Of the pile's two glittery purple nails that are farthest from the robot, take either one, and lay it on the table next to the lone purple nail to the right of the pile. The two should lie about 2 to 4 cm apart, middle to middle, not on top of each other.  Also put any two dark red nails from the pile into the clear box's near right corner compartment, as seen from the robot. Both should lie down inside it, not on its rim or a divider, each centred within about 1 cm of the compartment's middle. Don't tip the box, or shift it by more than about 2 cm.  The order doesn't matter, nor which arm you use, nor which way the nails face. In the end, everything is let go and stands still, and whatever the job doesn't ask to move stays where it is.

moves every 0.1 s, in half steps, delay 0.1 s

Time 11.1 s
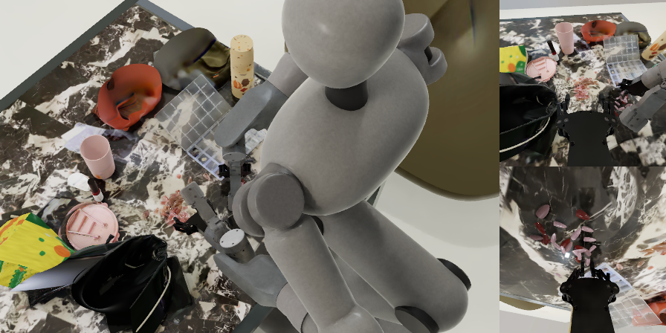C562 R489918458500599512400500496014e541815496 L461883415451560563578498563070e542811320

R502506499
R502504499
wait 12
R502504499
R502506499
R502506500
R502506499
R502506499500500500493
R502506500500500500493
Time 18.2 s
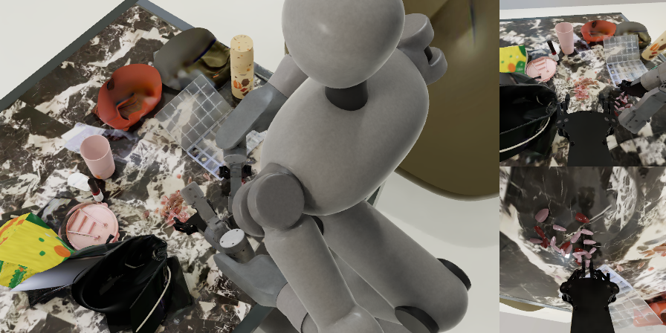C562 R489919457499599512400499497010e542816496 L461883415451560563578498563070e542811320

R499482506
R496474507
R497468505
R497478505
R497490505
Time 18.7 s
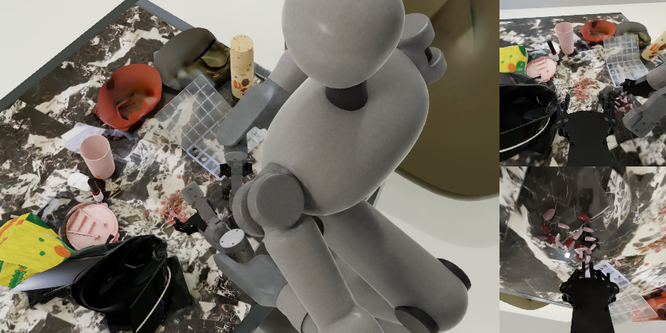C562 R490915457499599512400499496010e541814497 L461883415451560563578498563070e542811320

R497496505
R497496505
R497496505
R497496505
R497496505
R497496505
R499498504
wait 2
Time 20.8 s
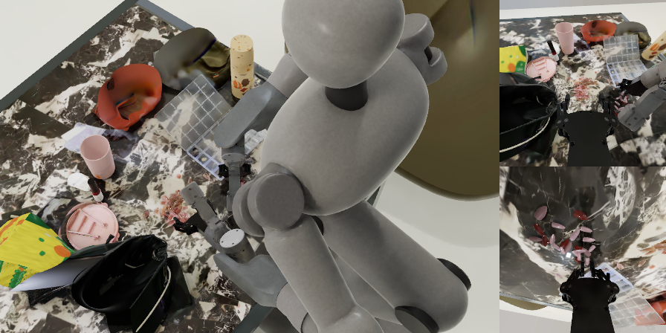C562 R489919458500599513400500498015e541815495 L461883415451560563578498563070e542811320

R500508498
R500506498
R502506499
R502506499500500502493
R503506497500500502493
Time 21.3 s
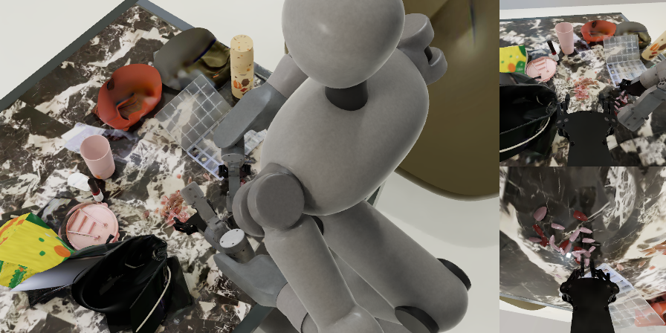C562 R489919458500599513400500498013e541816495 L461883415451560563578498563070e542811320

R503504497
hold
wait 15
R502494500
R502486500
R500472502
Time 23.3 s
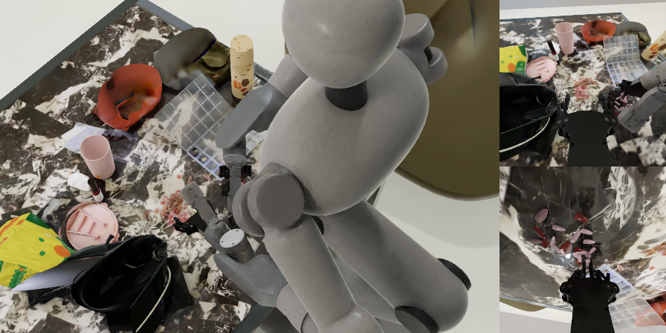C562 R489919458499599512400500498007e542816496 L461883415451560563578498563070e542811320

R497464503
R495476503
R495490503
R498496501
hold
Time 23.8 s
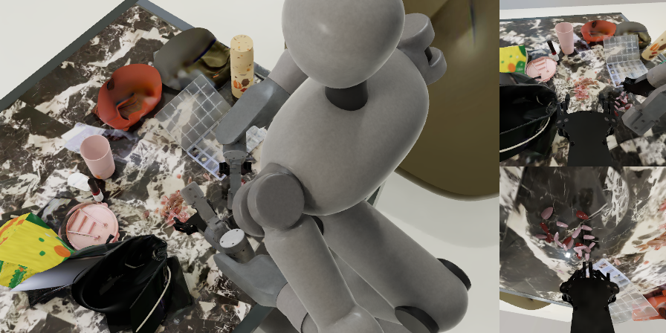C562 R489914458499599512400500498006e541813498 L461883415451560563578498563070e542811320

hold
hold
hold
R500502498497472497494
R499506496495444495494
R500508502497424495500
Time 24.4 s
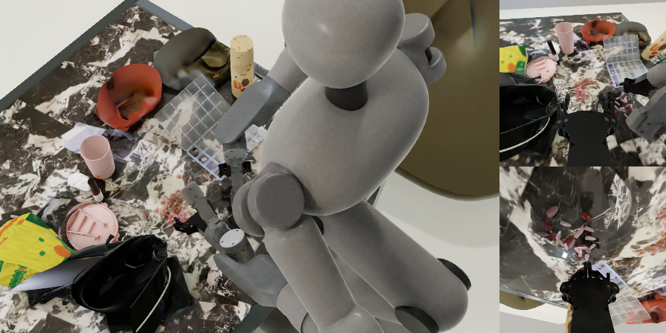C562 R489914457499600510401501484001e540812498 L461883415451560563578498563070e542811320

R500508502495410497500
R497508503495406497500
R499508504495408495500
R498508501495418495500
R497506503497426497500e491490496
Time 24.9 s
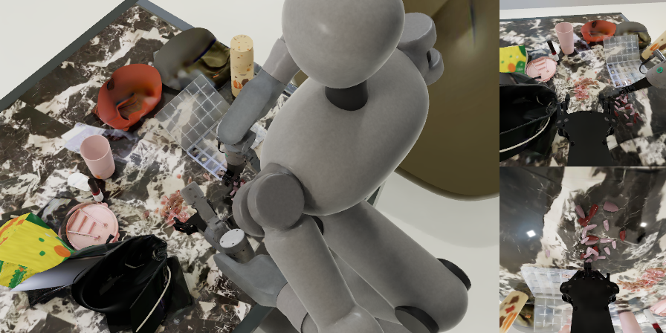C562 R489916456499600502445501416000e536804500 L461883415451560563578498563070e542811320

R498506501499444498500e499500498
R503506497497462497500
R501508496497480497500
R501512502
R502512500e513522497
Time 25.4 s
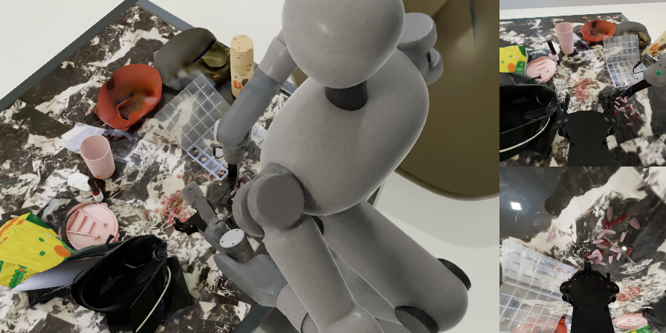C562 R489918456500600500480500402000e534802499 L461883415451560563578498563070e542811320

R505512497e516524500
R505510495
R502506499
R505504505
R508502508
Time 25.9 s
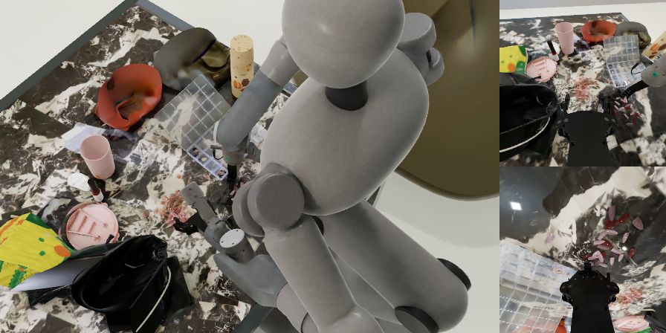C562 R489920456500600500481500402000e536806499 L461883415451560563578498563070e542811320

R511502513e521512513
R511502515e523512514
R511502505
R504500499
R502494499
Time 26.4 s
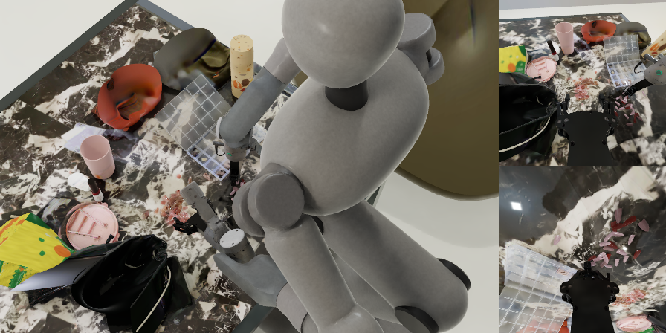C562 R490919459500600500481500402000e539807501 L461883415451560563578498563070e542811320

R502486499
R502482500
R501480502e512500511
R501488502500500502530e513504507
R502500499500500500530
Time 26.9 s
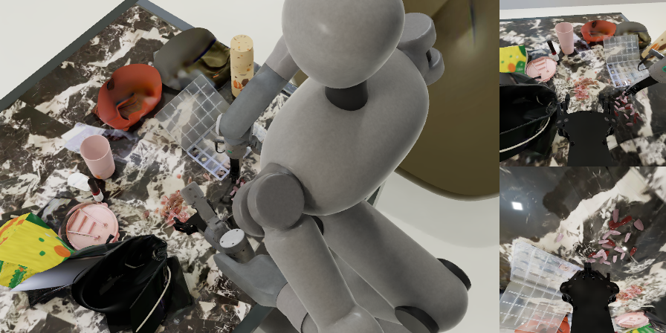C562 R490916459500600500481500402003e540806503 L461883415451560563578498563070e542811320

R503504497500500500523
R503502497500500500506
R503502497
R502502499
R504502499
R504502499
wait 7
R500506492
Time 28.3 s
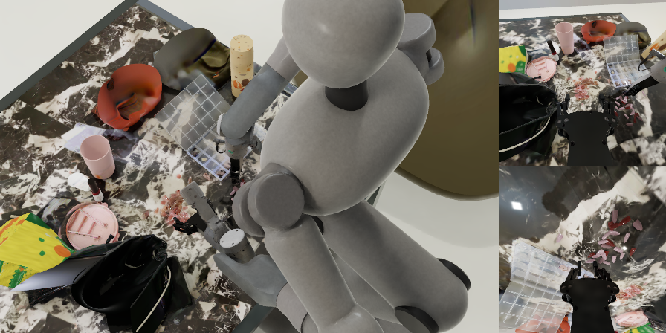C562 R490916459500600500481500402029e540806503 L461883415451560563578498563070e542811320

R499510485
R498510489
R499510498
R500510500
R500510498
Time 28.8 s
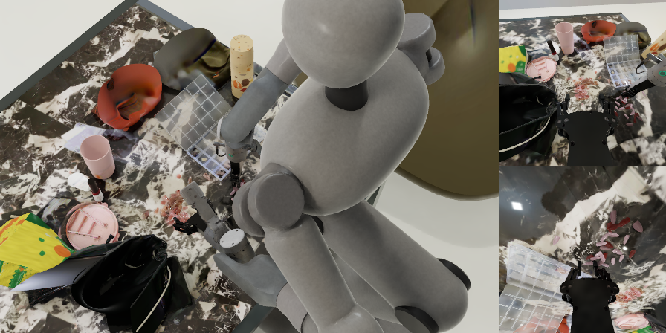C562 R491918457500600500480500402029e540808501 L461883415451560563578498563070e542811320

R499508498e507514496
R499504498e509516496
R501504496
R500506498
R500506498
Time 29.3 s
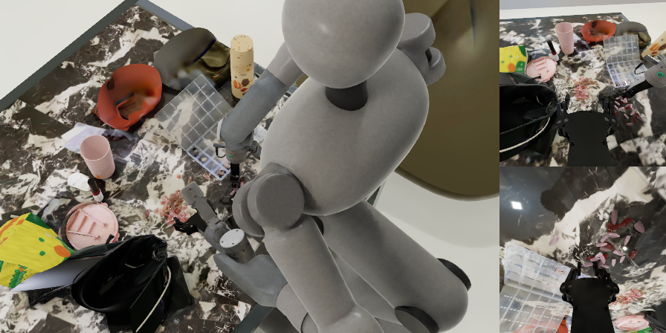C562 R490919457500600500481500402029e541810501 L461883415451560563578498563070e542811320

R500504498
R500504498
R500506498
R500506498
R502504499
R502504499
R500506498
R500504498
R502504499
R502506499
R500504498
R500504498
R502506499
R502506499
R500506498498502500489
R500506498498502500489
R503504497498502500492
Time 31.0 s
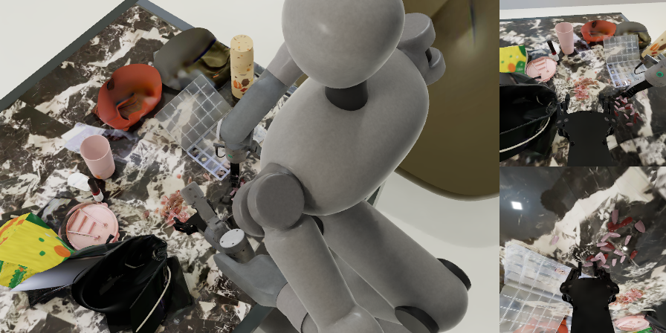C562 R490919458500600500481500402024e541810501 L461883415451560563578498563070e542811320

R503500495
R503500495
R501500496
R500492498
R500484498
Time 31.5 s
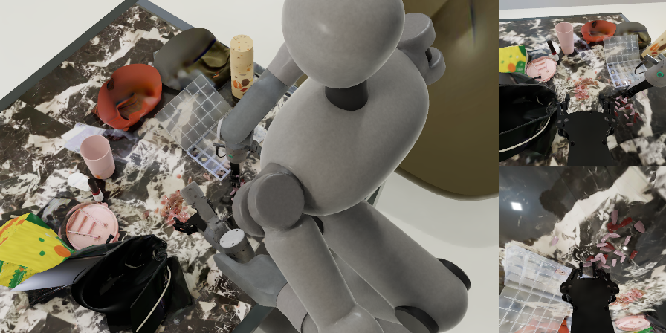C562 R491919457500600500480500402021e541810501 L461883415451560563578498563070e542811320

R496472501
R493462502
R494474501
R493490502e506504501
R496498501e506508499
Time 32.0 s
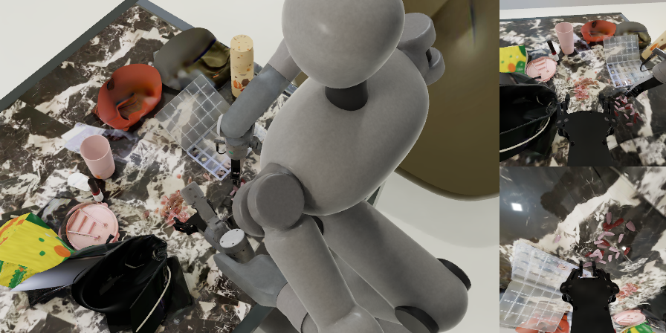C562 R491913457500600500480500402021e542808503 L461883415451560563578498563070e542811320

hold
hold
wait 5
R517500506500506500500
R532498514500514500500
R564500526500528500500
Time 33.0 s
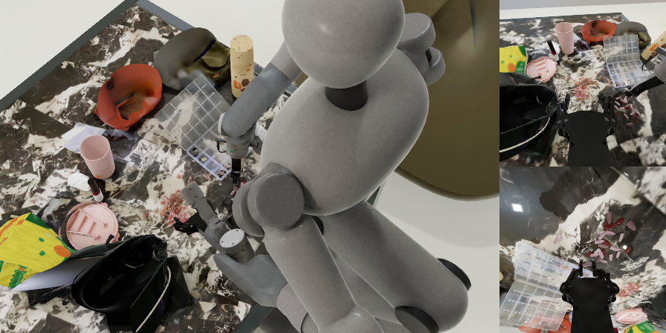C562 R492913458500600500477500403021e545809505 L461883415451560563578498563070e542811320

R585500533500538500500
R591504534499538498500
R579506529499534498500
R555516519500526500500
R536528511500520500500
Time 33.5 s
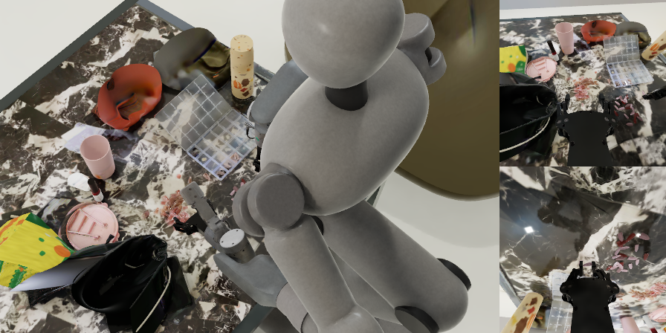C562 R510914466500600501448500414021e561809513 L461883415451560563578498563070e542811320

R518526500498514500500
R508520500499508498500
R502510499e492498498
R499502496
hold
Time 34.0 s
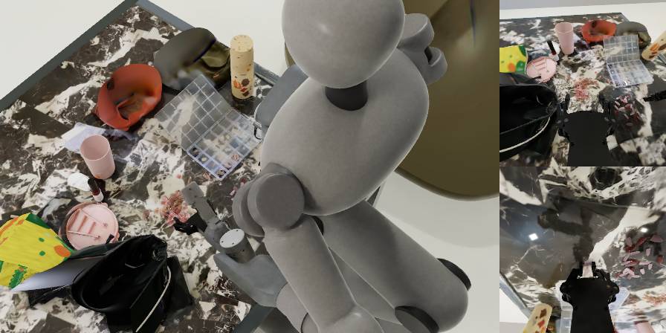C562 R514919467501600500441500419021e564811513 L461883415451560563578498563070e542811320

hold
hold
hold
R500500500500500502508
R500500500500500500508
R500500500500500500506
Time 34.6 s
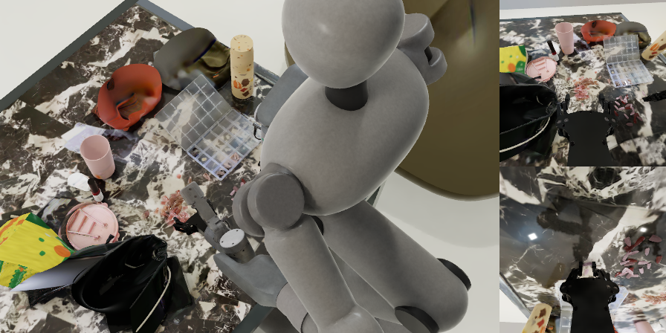C562 R514919467500600500441500419025e564811513 L461883415451560563578498563070e542811320

hold
hold
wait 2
R500482500500512500500
R500464500500524500500
R474462461500546500500
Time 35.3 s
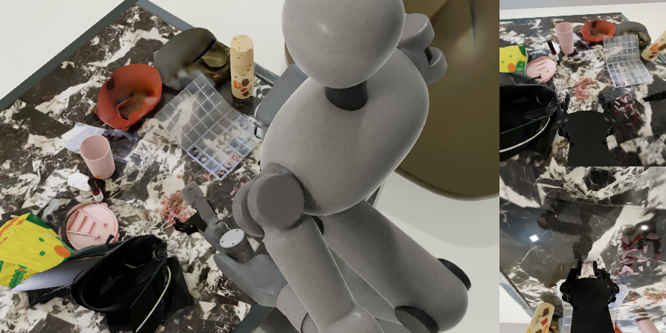C562 R514916467500600500436500423028e563812512 L461883415451560563578498563070e542811320

R451468422500564500500
R439480387498570501500
R438492382498574500500e427544421
R440498381496570499500e424534416
R439496395498564501500
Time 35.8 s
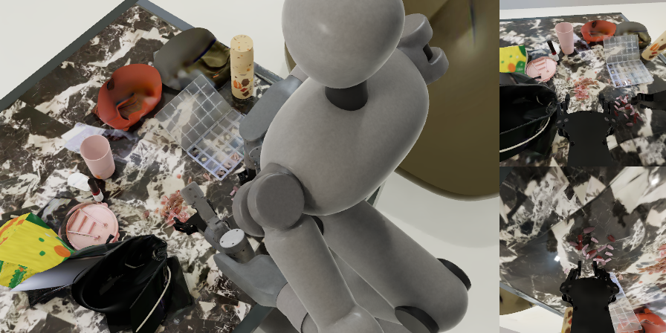C562 R503911449500600501405501470028e555819502 L461883415451560563578498563070e542811320

R458512420498554501500
R474530438498544500500
R491532469499530498500e489516460
R499524485499516498500e494506482
R499514504502506500500
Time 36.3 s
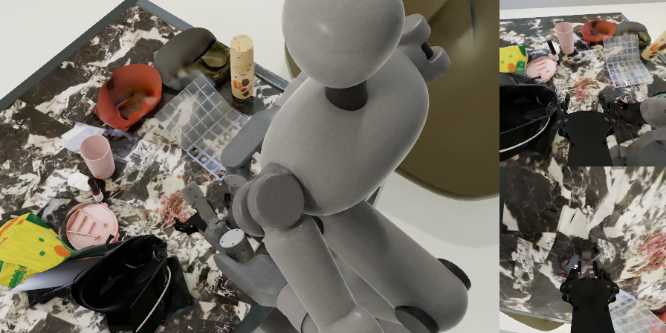C562 R492915431500600500401500516028e546827484 L461883415451560563578498563070e542811320

R500506498
R501500496
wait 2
R502506499498510500500
R502512499498518500500
R504514499500512498500
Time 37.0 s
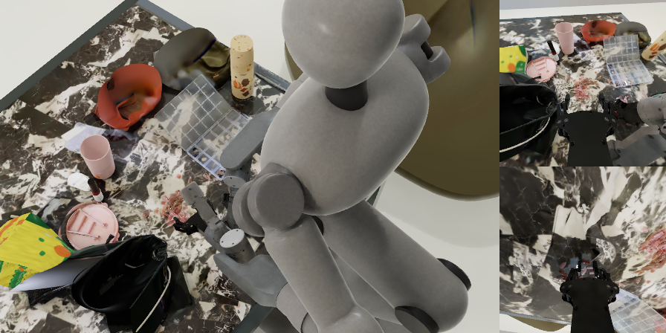C562 R492917431499600500402499522028e546828483 L461883415451560563578498563070e542811320

R504512499
R501508496
R502506499
R502504499
R500504498
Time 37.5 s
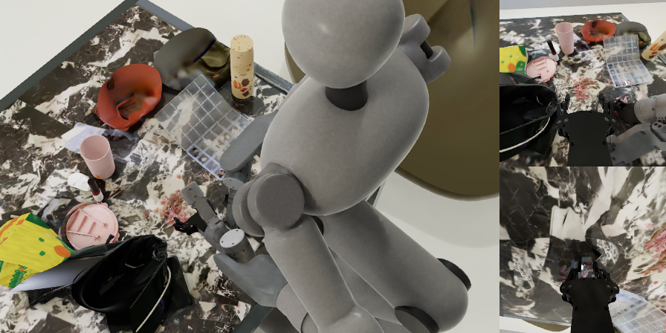C562 R493919431500600501403500525028e547829482 L461883415451560563578498563070e542811320

R500504498498500500488
R502504500498500500488
R504504501500500500492
hold
hold
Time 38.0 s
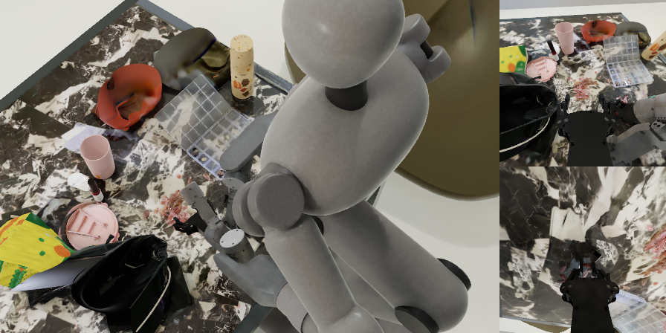C562 R492919431500600500403500525019e547829482 L461883415451560563578498563070e542811320

hold
R502494500
R502484500
R500472500
R498464501
R497478503
R497492503
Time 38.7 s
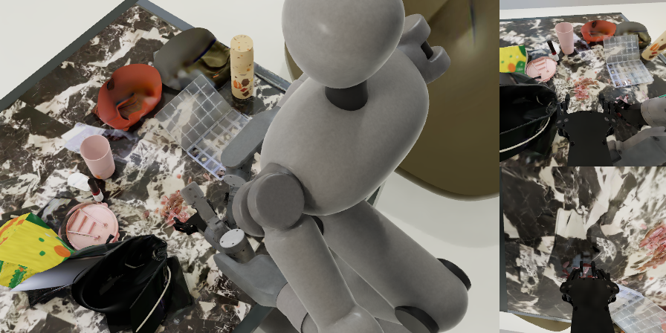C562 R493914431500600500403500525019e547827484 L461883415451560563578498563070e542811320

Re493492504
hold
R495498503
R496498501
hold
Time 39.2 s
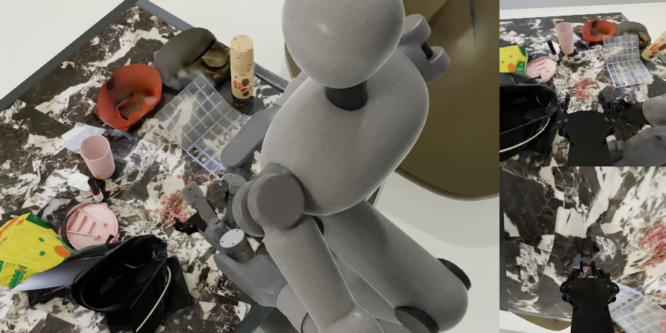C562 R493914431500600500403500525019e546826486 L461883415451560563578498563070e542811320

hold
R503494515500490500500
R509488531500480500500
R522484571500462500500
R530480600500446500500
R532486623504440501500e521426600
R534490623504438501500e523420592
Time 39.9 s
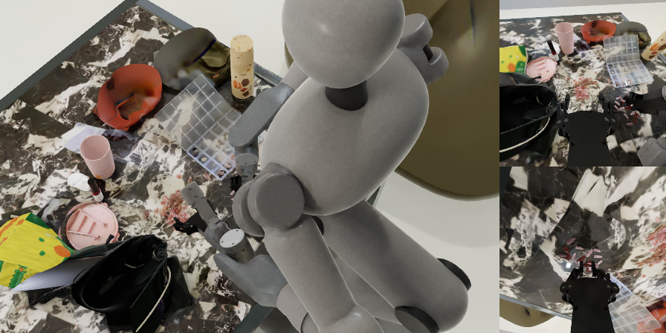C562 R498911445500600498400500491019e550818499 L461883415451560563578498563070e542811320

R533494629504438501500
R533496627502438500500
R528496624502440500500
R522496621504442501500
R507498607504450501500
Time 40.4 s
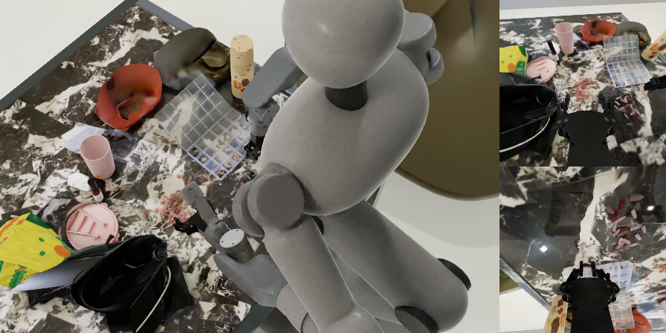C562 R506910475500600499423499436019e558801517 L461883415451560563578498563070e542811320

R494498593502458500500
R488508567502468500500
R490518549502476500500
R495520519500482500500
R498516508502490499500
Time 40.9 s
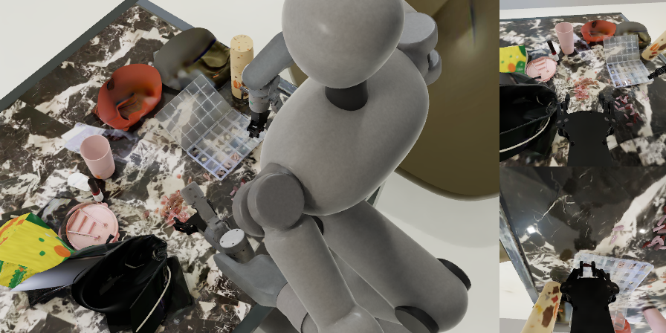C562 R506913492500600499448499415019e559794520 L461883415451560563578498563070e542811320

R500508500
R500504498
hold
hold
hold
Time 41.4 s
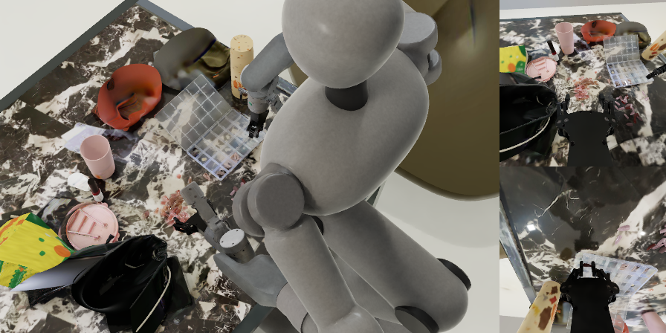C562 R505914493500600500450500413019e558795520 L461883415451560563578498563070e542811320

R500502498500498500507
R500500498500500500507
R502500499500500500505
hold
hold
hold
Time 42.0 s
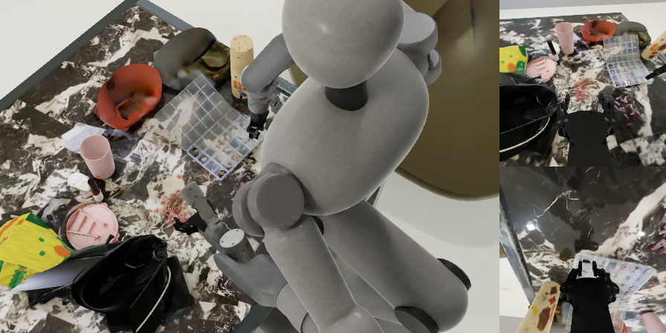C562 R505914492500600500451500413025e558795520 L461883415451560563578498563070e542811320

R500482500500494500500
R500462498500486500500
R502464457500470500475
R507476411502458500475
R511492377500452500486
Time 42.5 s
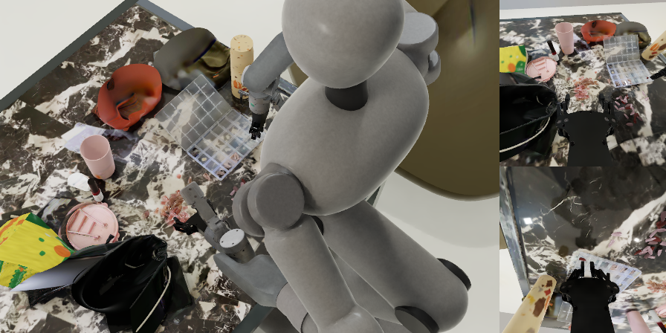C562 R506909486500600500465500406007e557792520 L461883415451560563578498563070e542811320

R510500371498450501500
R516506366498450500500e450538459
R518506366500450498500e449542449
R513506367498454500500
R511506375498454500500
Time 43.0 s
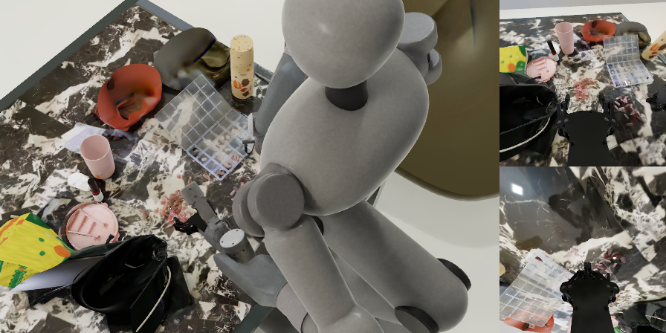C562 R509909454500600501509501400000e544799510 L461883415451560563578498563070e542811320

R512520406498462500500
R508530434498470500500
R507530471500482498500e502538474
R503524488500490500500e515534487
R501514496
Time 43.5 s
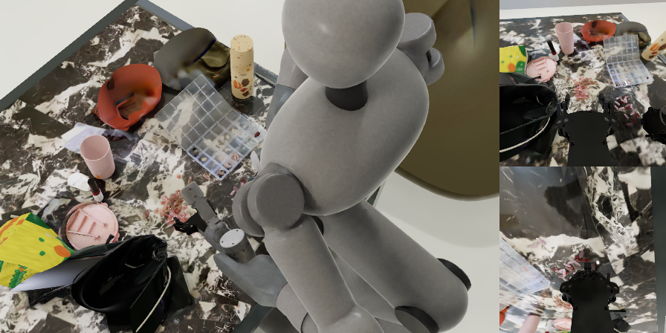C562 R511915437500600500536500407000e537806499 L461883415451560563578498563070e542811320

R500504498
hold
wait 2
R494506499
R490514498
R493514496
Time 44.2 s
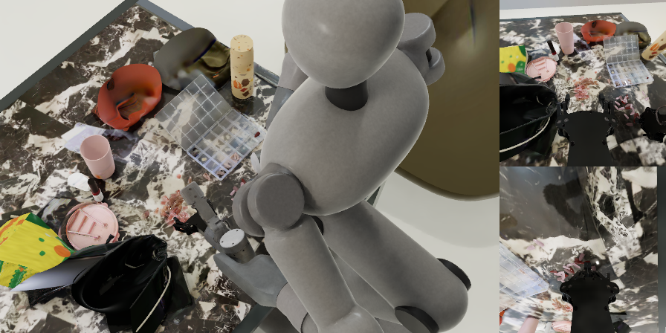C562 R511917437500600500536500407000e538809499 L461883415451560563578498563070e542811320

R499514498e515522495
R502512500e519524496
R504510499
R500506500
hold
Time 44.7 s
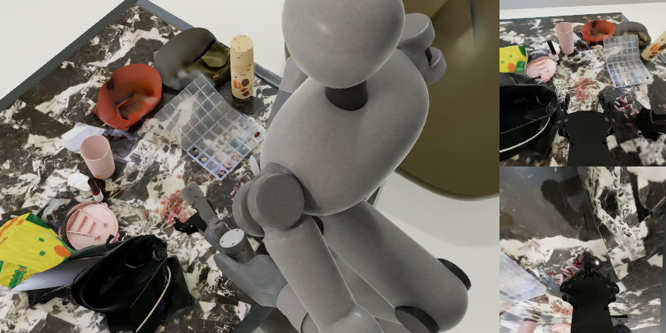C562 R510920436500600499537499407000e540812497 L461883415451560563578498563070e542811320

R503502497e513516497
R504502491e517520496
R510502484
R512502482
R508500485
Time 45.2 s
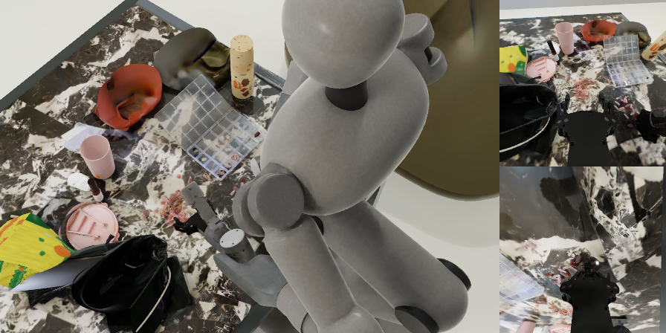C562 R511920434500600500537500407000e542815497 L461883415451560563578498563070e542811320

R506500485
R504498491e514518495
R504498493e519518496
R503492497
R502486499
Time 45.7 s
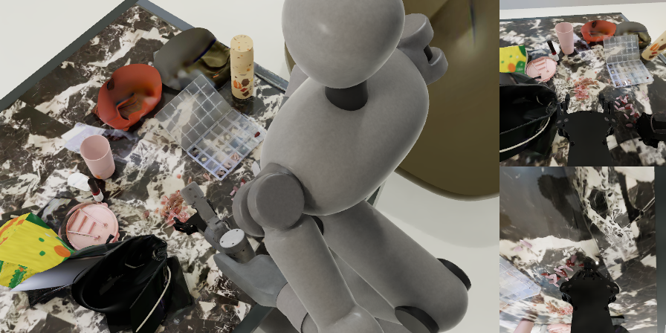C562 R512920432500600500537500407000e544818496 L461883415451560563578498563070e542811320

R497484505
R491482510
R493488511502500500529
R495494505502500500529e508504502
R498498501500500500523e508506500
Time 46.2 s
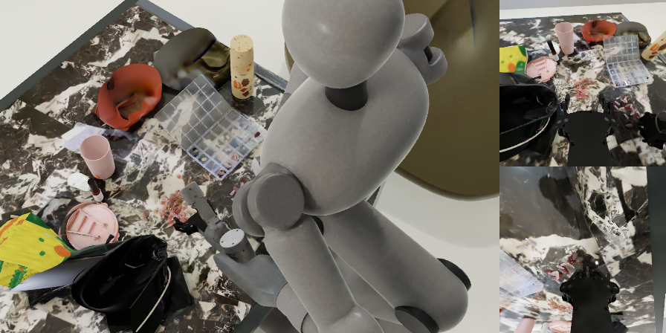C562 R512916433500600500537500407015e545817497 L461883415451560563578498563070e542811320

R500500498500500500506
hold
hold
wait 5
R501504504
R500508508
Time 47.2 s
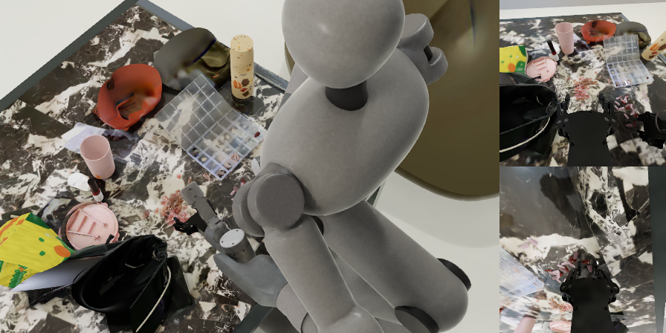C562 R512916433500600500537500407028e545818497 L461883415451560563578498563070e542811320

R501510506
R503510505
R502508500
R502508500
R502508500e513510499
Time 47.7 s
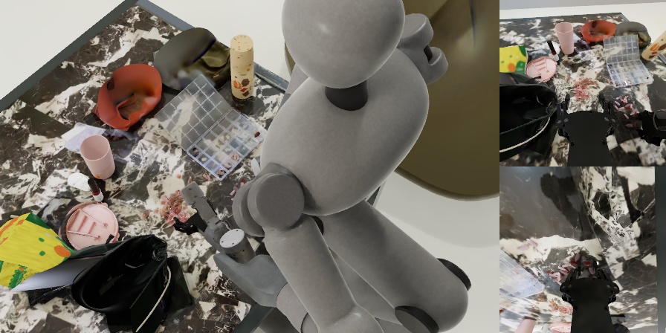C562 R512918434500600500537500407028e546818497 L461883415451560563578498563070e542811320

R502506500e513512499
R502504500
R500506500
R500506502
R501504502
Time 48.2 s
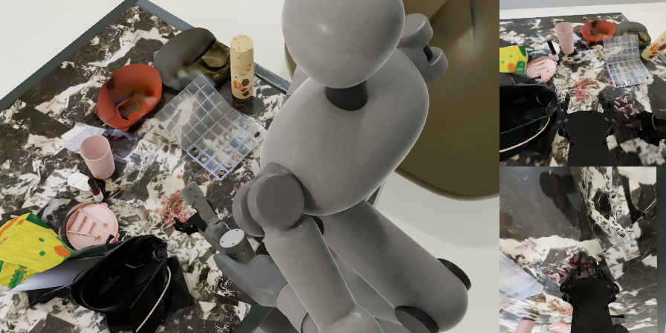C562 R512919434500600500537500407028e547819496 L461883415451560563578498563070e542811320

R501504502
R501504502
R501504502
R501504502
R501504502
R501504502
R501504502
R501504502
R501504502
R501504502
R501504502
R501506502
R501506502
R501506502500502500488
R501506502500502500488
R502502500498502500491
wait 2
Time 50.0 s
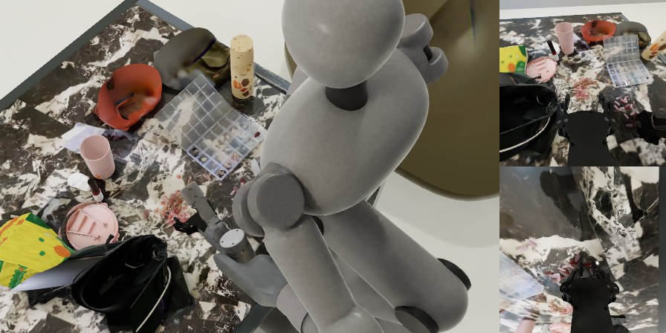C562 R511919434500600500537500407020e547819496 L461883415451560563578498563070e542811320

hold
R502494499500500500506
R502486499
R500474502
R495464505
R493476504
